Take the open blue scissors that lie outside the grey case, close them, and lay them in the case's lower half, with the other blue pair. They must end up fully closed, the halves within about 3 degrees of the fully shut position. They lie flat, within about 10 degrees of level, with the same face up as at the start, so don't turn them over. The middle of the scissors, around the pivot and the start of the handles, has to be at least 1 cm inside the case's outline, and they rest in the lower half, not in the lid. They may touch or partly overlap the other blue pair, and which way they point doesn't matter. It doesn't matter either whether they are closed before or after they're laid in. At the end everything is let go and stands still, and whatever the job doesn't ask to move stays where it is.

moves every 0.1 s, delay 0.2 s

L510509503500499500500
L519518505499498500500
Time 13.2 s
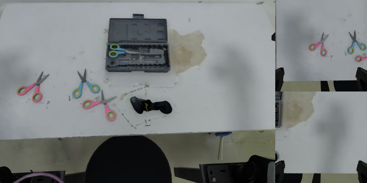C566 R585567311498590543600500504089 L411566304501589545600497503090

L533532509498495500500
L539537513500491501500
L542542517501487501495
L541543520502484501495
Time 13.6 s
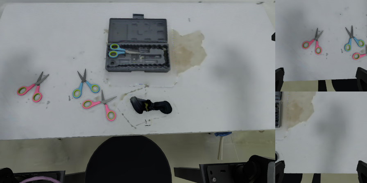C566 R585567311498590543600500504089 L422577304503592539600497500090

L538544523503481501489
L538548525502480501491
L537552524502480501487
L537553523503481500491
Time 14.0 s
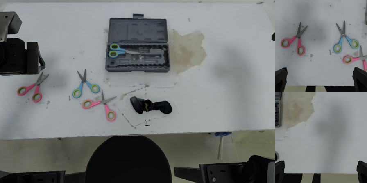C566 R585567311498590543600500504089 L437594307498594534600499509078

L534551522504483500488
L531549521504484499492
L525542519504487499495
L520536516504489499500
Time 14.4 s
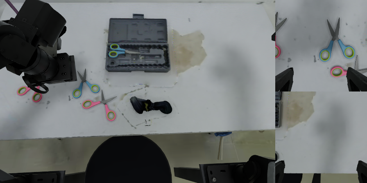C566 R585567311498590543600500504089 L450613311492595530598502520062

L513526512504492500500
L509519510504494500500
L504511506504496501500
L501506504503497502500
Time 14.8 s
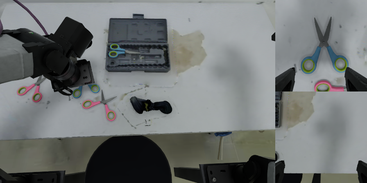C566 R585567311498590543600500504089 L456623314492595531596500527062

L498503502502498502500
L497502501501498502500
L496503500500498503500
L496503499500498503500
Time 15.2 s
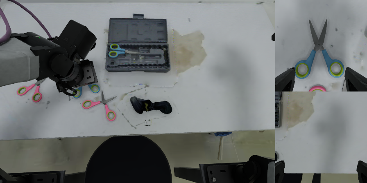C566 R585567311498590543600500504089 L457624315492594533596498528062

L496503499499499503500
L498502498
L499501498
hold
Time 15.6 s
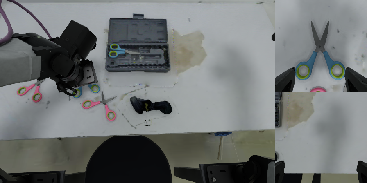C566 R585567311498590543600500504089 L456624315490594533595500530062

hold
hold
hold
hold
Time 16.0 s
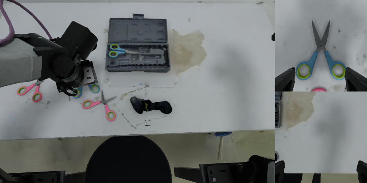C566 R585567311498590543600500504089 L456624315489594533595501530062

hold
hold
hold
L500505509
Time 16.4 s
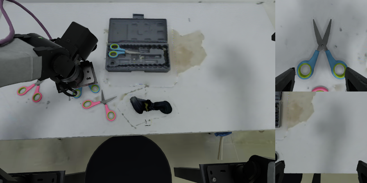C566 R585567311498590543600500504089 L456625315489594532595501530062

L499511515
L500516519
L501516521503500498500
L502513519504500497500
L503513516505501497500
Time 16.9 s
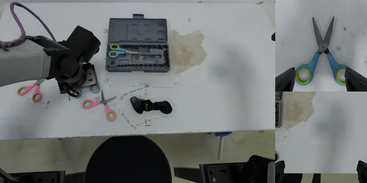C566 R585567311498590543600500504089 L455631316487595529595504530062

L503512510504501497500
L501513505503501498500
L499512502
L500511501
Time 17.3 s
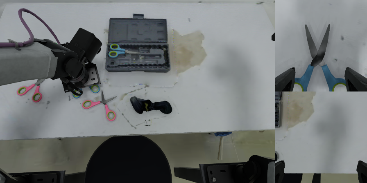C566 R585567311498590543600500504089 L456634319488594532595502530062

L500507501
L500504501
L499503501
L499503501
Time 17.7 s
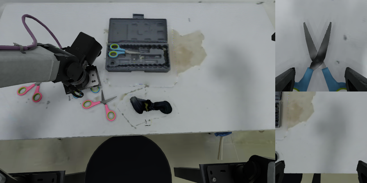C566 R585567311498590543600500504089 L456636319488594532595501530062

L499503500
L499503500
L499503499
L498502498
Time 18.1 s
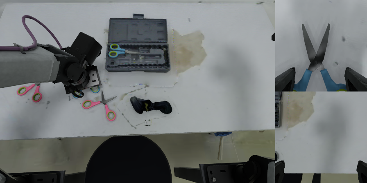C566 R585567311498590543600500504089 L456636319489594534595500530062

L498502498
L498502498
L498502498
L498502498
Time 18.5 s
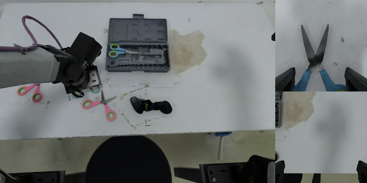C566 R585567311498590543600500504089 L456636319489593534596500529062

L498502498
L499502496498500500488
L499502495498500500488
L499502493498500500488
L499502491498500500494
L499502491498500500492
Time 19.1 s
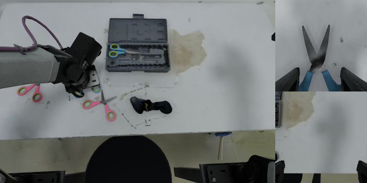C566 R585567311498590543600500504089 L456636320490593534596500529048

L500502491498500500494
L500502491497500500492
L500502491497500500494
L500502492497500500491
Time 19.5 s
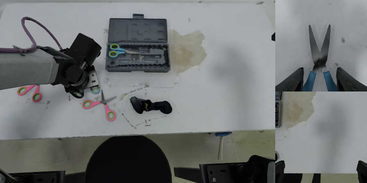C566 R585567311498590543600500504089 L456636319489593535596500529038

L500502491497500500494
L500501492497500500492
L501501493497500500494
L501501493497500500491
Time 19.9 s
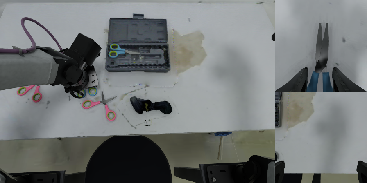C566 R585567311498590543600500504089 L456636319489593536596500529028

L501501494498500500493
L500501495498500500475
L500501495498500500476
L500501496498500500476
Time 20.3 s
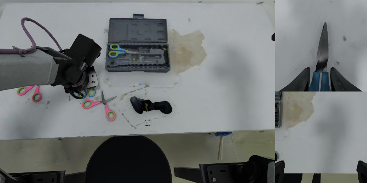C566 R585567311498590543600500504089 L456636319489593535595500530025

L500501496
L499501497
L500492498
L500482499
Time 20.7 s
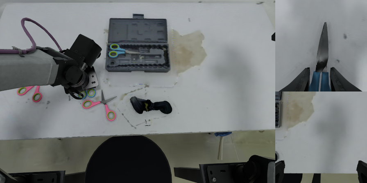C566 R585567311498590543600500504089 L456636318489593534595500530025

L503471502
L507460510
L512458520507500498490
L514459525510499497490
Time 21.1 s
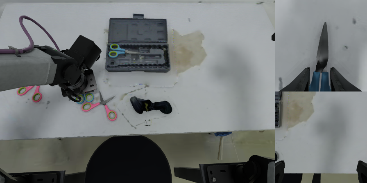C566 R585567311498590543600500504089 L455635312487596524596506529025

L511469524510498497490
L508477522510498498490
L507480523510498497490
L507480525511498497490
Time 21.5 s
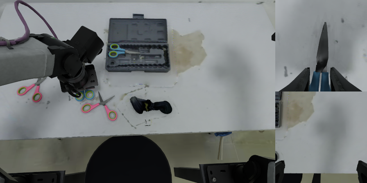C566 R585567311498590543600500504089 L457629313487596524596506528025

L508480526512498496490
L509480527513498496490
L507482525512499497490
L504486520510499498490
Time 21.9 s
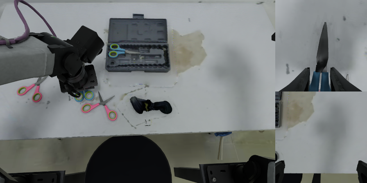C566 R585567311498590543600500504089 L458628313487596525596505529025

L501491513506499499490
L500496507503499500490
L499499502
hold
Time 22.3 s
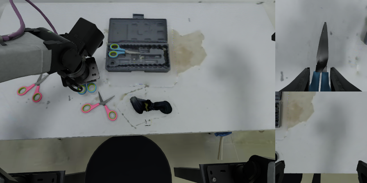C566 R585567311498590543600500504089 L459624318490594532596501529025

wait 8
L509494503500505500490
L518486508500509500490
L537482517501518501490
L554485523501527501490
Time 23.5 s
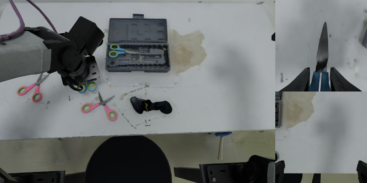C566 R585567311498590543600500504089 L460622320490594534596500529025

L562497522499534503490
L561506519498537504490
L557510518498538504490
L557510518498539503490
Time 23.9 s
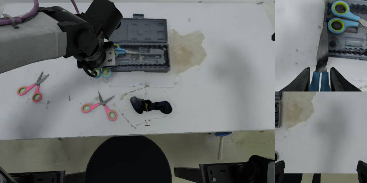C566 R585567311498590543600500504089 L479615330501591541600498502025

L557510519499538502490
L557511518499537501490
L555515515499535501490
L553517513498533501490
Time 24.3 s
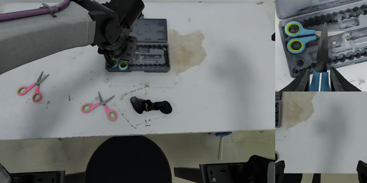C566 R585567311498590543600500504089 L496614338514590541595500469025

L549520511498529501490
L546522509497526501490
L539524505497520501490
L535526503496516501490
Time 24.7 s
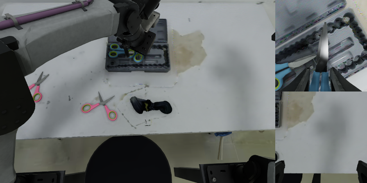C566 R585567311498590543600500504089 L511616345524589539584501446025

L527528500496511502490
L522529499495508501490
L515529495495506501490
L510527494496505501490
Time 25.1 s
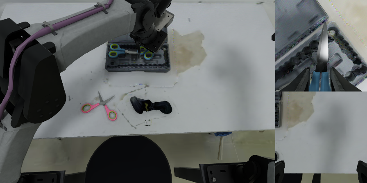C566 R585567311498590543600500504089 L519620348528589537578501438025

L507522494496504501490
L507518494497504500490
L507518494497504500490
L507518494497504500490
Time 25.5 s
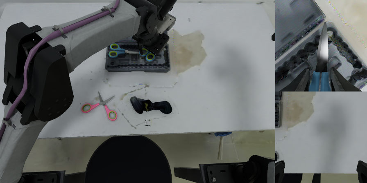C566 R585567311498590543600500504089 L520622348527589535578501437025

L507518494497504500490
L507518494497504500490
L506517495497504500490
L504513497498503500490
L502507499
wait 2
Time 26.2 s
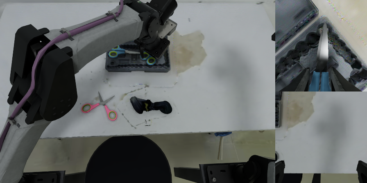C566 R585567311498590543600500504089 L522626347528591532576499435025

hold
hold
hold
hold
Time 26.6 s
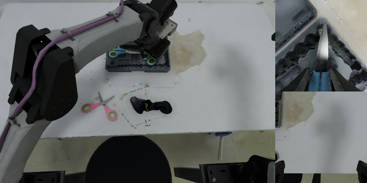C566 R585567311498590543600500504089 L522627347529590532575499434025

hold
L500502501
L501505502
L501507502
L501509502
L500510501
L500511501
L500509501499499501522
L500506501499499501522
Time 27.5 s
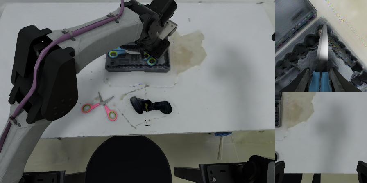C566 R585567311498590543600500504089 L522628347529590532575499434025

L500504501500499500519
hold
hold
hold
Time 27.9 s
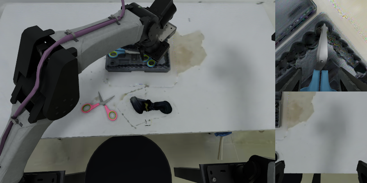C566 R585567311498590543600500504089 L522630347529590532575499434045

L499489500
L498477499502500499500
L494464494
L490450489
L487447486501500500500
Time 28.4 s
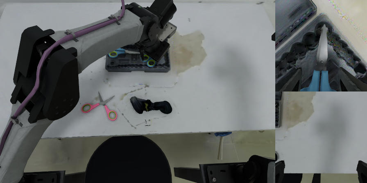C566 R585567311498590543600500504089 L522629347528591532575499434045

L488448487501500500500
L491462490
L493477492
L495484494
